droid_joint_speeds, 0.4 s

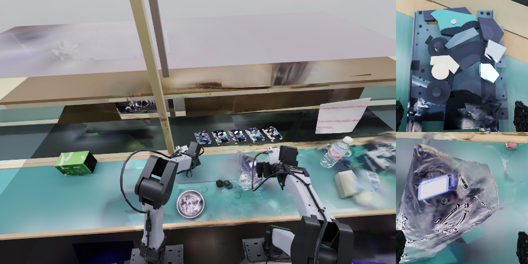R joints -16 67 42 -28 -9 -14, 304 -293 133, 61 -2 -79, 0 -100 3, 93. L joints -25 114 67 -16 -24 -41, 429 110 26, 53 20 -82, 37 -93 1, 93. Camera -118 49 854, 69 -3 -72, -6 -100 -3

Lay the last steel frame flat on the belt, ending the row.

[0.00, 0.01, 0.01, 0.00, 0.00, 0.00, 0.00, 0.00, -0.01, -0.01, 0.01, 0.00, 0.02, 0.45]
